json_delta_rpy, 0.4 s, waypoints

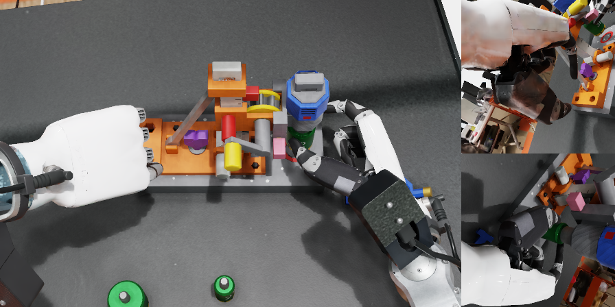R 399 -88 87, 57 77 -30, 81 -59 2, 32, tips 11 81 184, 0 128 183, -11 82 116, -28 85 117, -46 87 119. L 360 124 131, 40 5 -92, -4 100 4, 40, tips 6 -74 186, -4 -132 182, -16 -83 118, -33 -83 117, -51 -87 118. Camera 94 36 769, 39 -5 -92, -14 -99 0

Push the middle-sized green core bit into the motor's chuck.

{"right": {"position": {"x": 2.0, "y": 1.5, "z": 9.3}, "rotation": {"roll": -0.4, "pitch": -1.4, "yaw": 0.5}, "grip": 0.00, "thumb": {"thumb_x": 0.0, "thumb_y": -0.6, "thumb_z": 0.1}, "index": {"index_x": 0.0, "index_y": -0.2, "index_z": 0.0}}, "left": {"position": {"x": -0.2, "y": -0.1, "z": 0.0}, "grip": 0.47, "thumb": {"thumb_x": 0.0, "thumb_y": -0.7, "thumb_z": -0.2}, "index": {"index_x": 0.0, "index_y": 0.5, "index_z": -0.1}}}
